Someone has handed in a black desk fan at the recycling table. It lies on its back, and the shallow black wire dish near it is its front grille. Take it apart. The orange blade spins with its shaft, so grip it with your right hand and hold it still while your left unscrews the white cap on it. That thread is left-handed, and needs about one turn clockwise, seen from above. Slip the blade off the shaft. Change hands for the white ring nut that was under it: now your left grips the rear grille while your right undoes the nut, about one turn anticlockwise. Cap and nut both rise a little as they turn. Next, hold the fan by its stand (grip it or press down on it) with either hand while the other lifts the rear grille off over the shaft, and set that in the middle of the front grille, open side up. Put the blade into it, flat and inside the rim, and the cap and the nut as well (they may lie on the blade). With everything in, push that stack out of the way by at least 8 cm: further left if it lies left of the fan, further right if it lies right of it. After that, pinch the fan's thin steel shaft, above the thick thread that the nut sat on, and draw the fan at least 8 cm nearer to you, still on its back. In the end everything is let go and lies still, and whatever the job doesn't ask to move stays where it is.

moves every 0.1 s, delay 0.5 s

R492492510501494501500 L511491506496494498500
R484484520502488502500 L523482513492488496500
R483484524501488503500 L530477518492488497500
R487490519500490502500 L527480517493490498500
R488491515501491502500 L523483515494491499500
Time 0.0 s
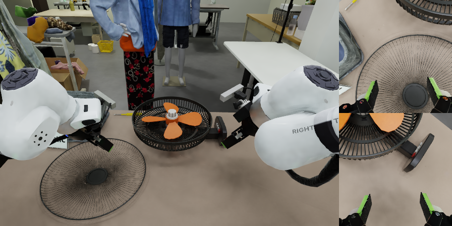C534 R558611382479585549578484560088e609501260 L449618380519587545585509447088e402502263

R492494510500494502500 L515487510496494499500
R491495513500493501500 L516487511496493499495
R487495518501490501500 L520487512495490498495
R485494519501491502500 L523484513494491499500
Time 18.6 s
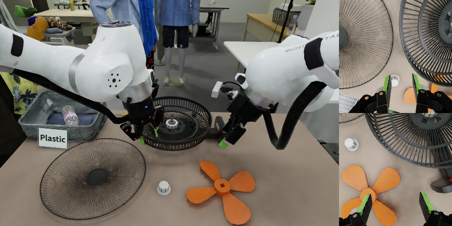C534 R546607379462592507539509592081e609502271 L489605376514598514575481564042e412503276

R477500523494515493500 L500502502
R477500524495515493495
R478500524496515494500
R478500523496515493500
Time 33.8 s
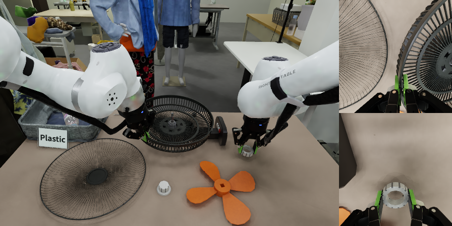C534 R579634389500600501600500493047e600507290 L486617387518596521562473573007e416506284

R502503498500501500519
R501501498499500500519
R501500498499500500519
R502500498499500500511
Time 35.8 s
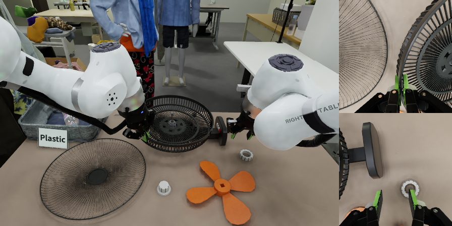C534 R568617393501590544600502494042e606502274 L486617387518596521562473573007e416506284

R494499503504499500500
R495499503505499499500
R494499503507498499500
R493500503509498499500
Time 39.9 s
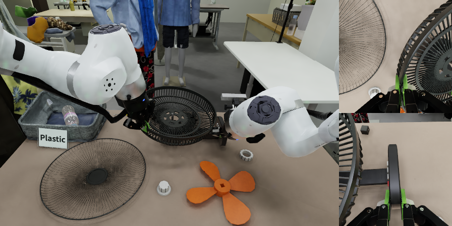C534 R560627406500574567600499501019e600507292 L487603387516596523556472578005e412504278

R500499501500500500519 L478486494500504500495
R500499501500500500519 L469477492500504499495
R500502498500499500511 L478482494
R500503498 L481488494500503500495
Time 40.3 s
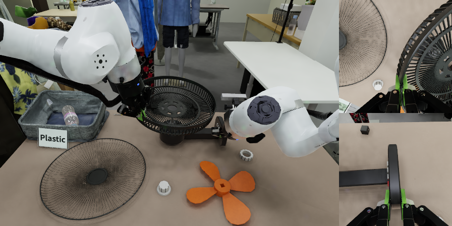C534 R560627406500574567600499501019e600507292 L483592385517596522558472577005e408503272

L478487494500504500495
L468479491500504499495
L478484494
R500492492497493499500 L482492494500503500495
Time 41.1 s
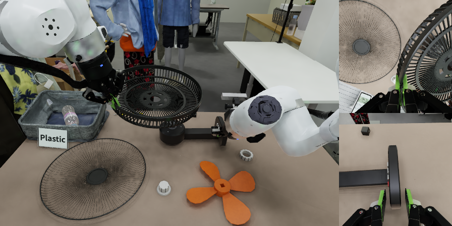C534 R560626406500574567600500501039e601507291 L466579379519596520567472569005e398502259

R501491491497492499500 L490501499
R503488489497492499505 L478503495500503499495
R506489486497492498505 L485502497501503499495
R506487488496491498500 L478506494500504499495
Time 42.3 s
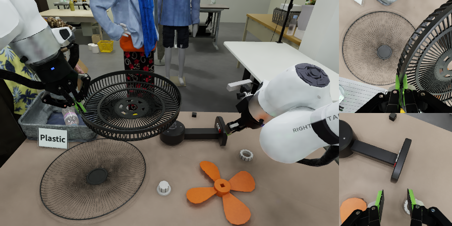C534 R566613394480584550589494546052e612502272 L442581370522596515581473553005e388505247

R513523496494484497500 L470516491500507500495
R510519496494484497500 L473517491501507499495
R508515497494484497500 L472519491501506499495
R504507499497491499500 L476523492501506500495
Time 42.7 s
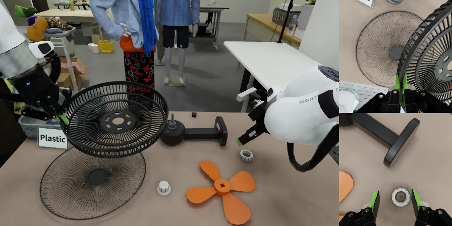C534 R574622390472589536574496567066e618502275 L431588365525596512586472543005e384507242

R501502500 L479526494500507500495
R498501498 L484529497500505500495
R499501497 L488528499501503500495
R499500498 L494519500
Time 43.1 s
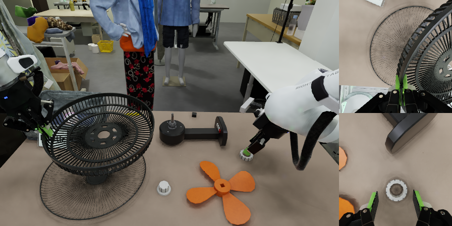C534 R579630389469593522555499583066e616503280 L419595361527596509590472533005e382508240

R499500498 L496515501
L496514502
L497516502
L498513502
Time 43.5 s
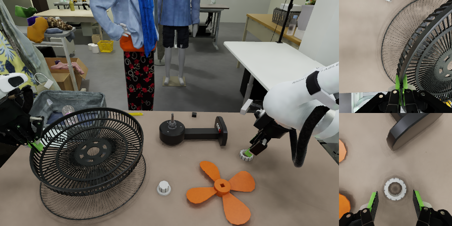C534 R580630389469593521554499584066e614503281 L413607358527596507593472525005e380508240

L498507502
L498506502
L499507502
L499508502
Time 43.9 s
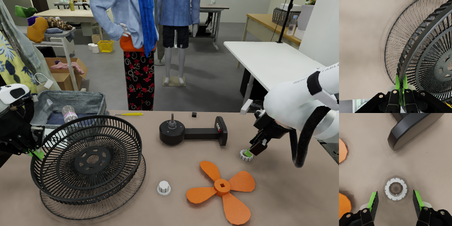C534 R579630389469593521554499584066e614503281 L412613357527596507593472524005e381508242

L499508502
L499507502
L498505502
L498502502
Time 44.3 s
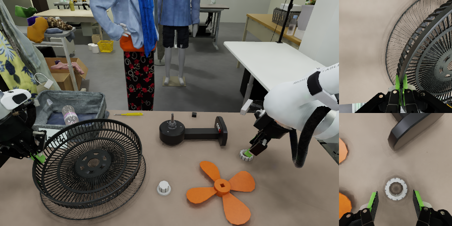C534 R579630389469593521554499584066e614503281 L412615357527596507593472524005e381507244

L498500502
hold
hold
hold
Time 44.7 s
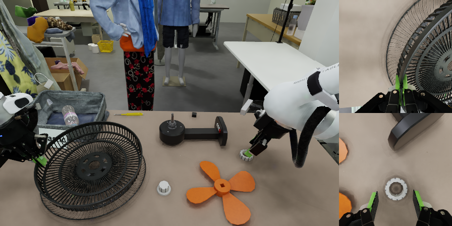C534 R579630389469593521554499584066e614503281 L412619358527596507593472524005e381507245

hold
hold
hold
hold
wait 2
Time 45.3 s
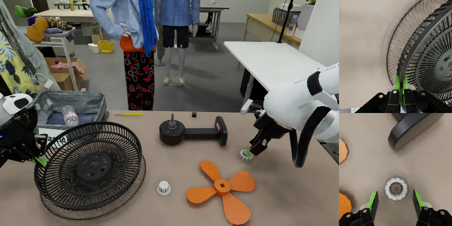C534 R579630389469593521554499584066e614503281 L411619358527596507593472525005e381506247

L500508501496500499495
L500515502494500498495
L500517503494501498495
L501511503497501499495
L500507501498500499495
L500507501
L501508501
L501507501499500499495
L501507501
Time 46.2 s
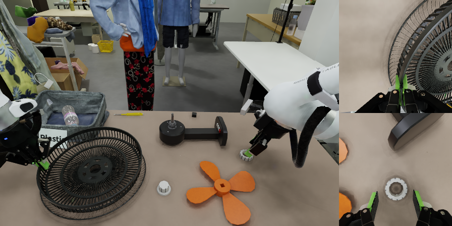C534 R579630389469593521554499584066e614503281 L411624359529596501592472526005e383505254

L500506501
L501503501499500500532
L501500500499500500532
L500500499499500500530
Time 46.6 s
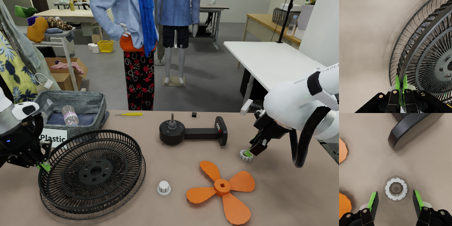C534 R579630389469593521554499584066e614503281 L411628359530595499592472527005e384504258

L500501498500500500521
L500501498500500500512
hold
hold
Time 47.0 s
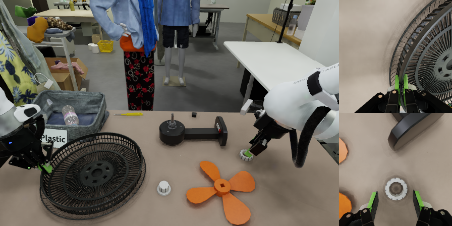C534 R579630389469593521554499584066e614503281 L411629360530595498592471528016e385504260

hold
L495484500500501501500
L491468500500502502500
L498454500500502502500
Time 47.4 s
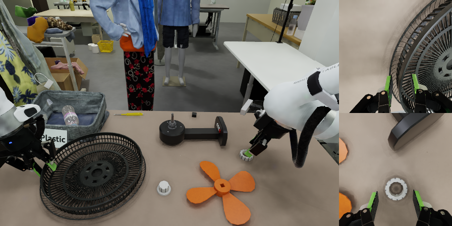C534 R579630389469593521554499584066e614503281 L411629359530595498592471528037e385504259

L508454498500502502500
L524473498500503503500
L529489498500502503500
L534500498500502502500
L534500499501502501500
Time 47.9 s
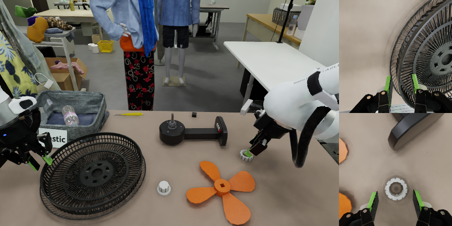C534 R579630389469593521554499584066e614503281 L409618360529596498593472525037e383505255

L534500499500502502500
L534501499
L535501500500501502500
L534500500501502502500
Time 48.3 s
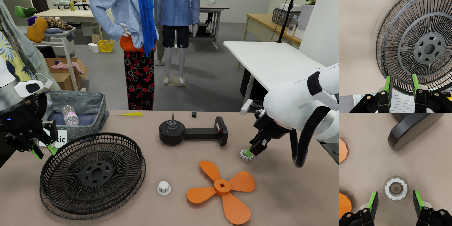C534 R579630389469593521554499584066e614503281 L419610359526597497594475522037e382505250

L534500499501502502500
L534501500500502501500
L533501500500502502506
L534501500500502502506
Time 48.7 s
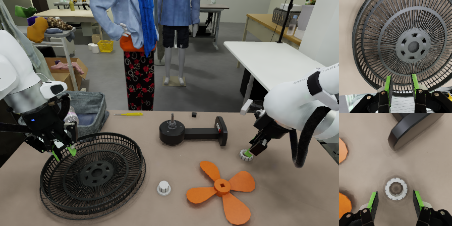C534 R579630389469593521554499584066e614503281 L435610358523597497596478518037e385504253

L535501499501502502507
L534502500501502501500
L534503500500502502505
L535503499
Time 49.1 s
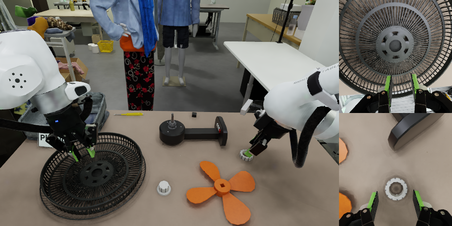C534 R579630389469593521554499584066e614503281 L449610357520598497597480514039e389503257

L535504499500502502506
L534505499
L534507500501502502506
L534508500
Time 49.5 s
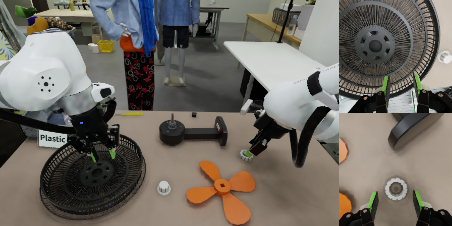C534 R579630389469593521554499584066e614503281 L462610356518598498598483511046e394502262

L534508499500502502505
L533508499500502502500
L534509500500502502507
L534509500500502502500
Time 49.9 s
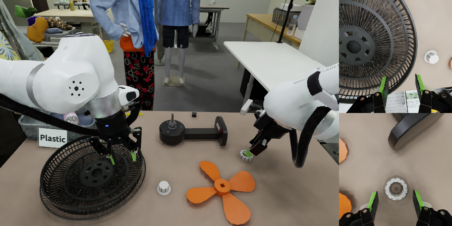C534 R579630389469593521554499584066e614503281 L478612355515599498599485507053e402502268

L533510500501502502505
L533509499501502502500
L534509499500502502505
L534509500500502502500
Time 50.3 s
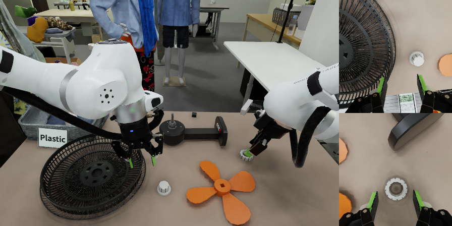C534 R579630389469593521554499584066e614503281 L490615354512599498599488505058e409503273

L533509500500502502506
L533509499501502502500
L533509499500502503500
L533510499500502503500
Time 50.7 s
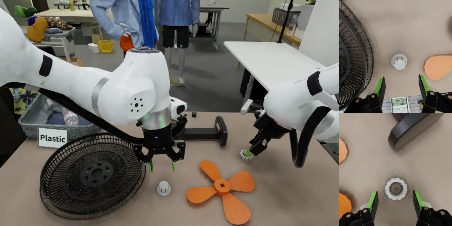C534 R579630389469593521554499584066e614503281 L505619353509600498600491501064e420506280

L534510499500502502500
L533509499501502502500
L533509499500502502500
L531508499500502502500
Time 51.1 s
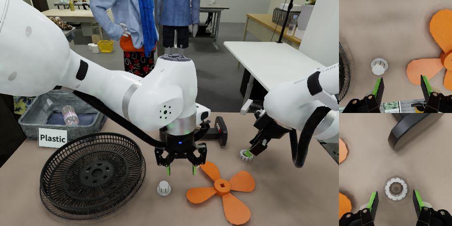C534 R579630389469593521554499584066e614503281 L519622353506600499600494497070e429510285

L520506501
L515504500500501501500
L514504499
L516506499500501502500
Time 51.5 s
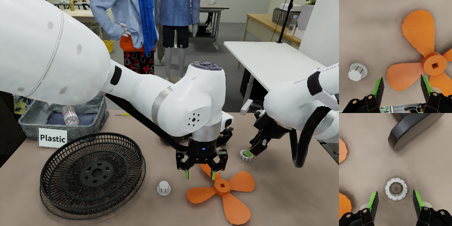C534 R579630389469593521554499584066e614503281 L531626352504600499600496494070e438514289

L513506500
L509502500
L506502500
L507503499500501501500
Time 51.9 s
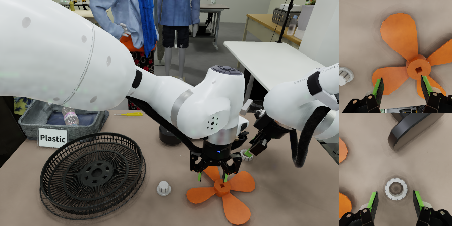C534 R579630389469593521554499584066e614503281 L540627352503600499600497492070e444519291

L508504499
L509504499
L507503500500501501500
L505503500
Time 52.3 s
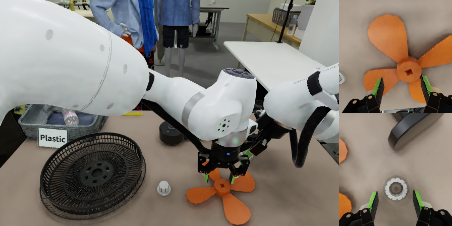C534 R579630389469593521554499584066e614503281 L544629352501600500600499491070e448522292

L503502500
hold
hold
hold
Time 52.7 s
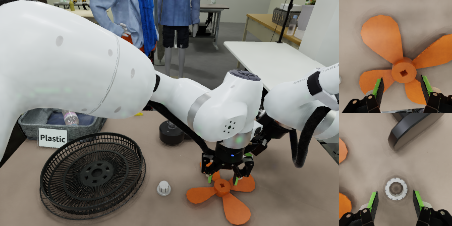C534 R579630389469593521554499584066e614503281 L547630352500600500599500490070e450524293

hold
hold
hold
L501504500
L501508501
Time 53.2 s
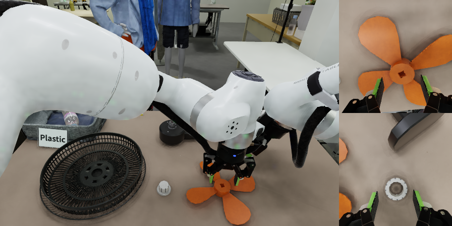C534 R579630389469593521554499584066e614503281 L548630352500600500599500489070e451525293

L501509501
L501508501
L501506501
L501507501
L501506501
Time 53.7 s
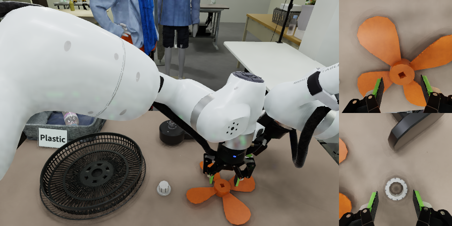C534 R579630389469593521554499584066e614503281 L548632352499600500599501489070e451525294

L500503500500501500460
L500501500500501500460
L500500500500500500460
L500500500500500500460
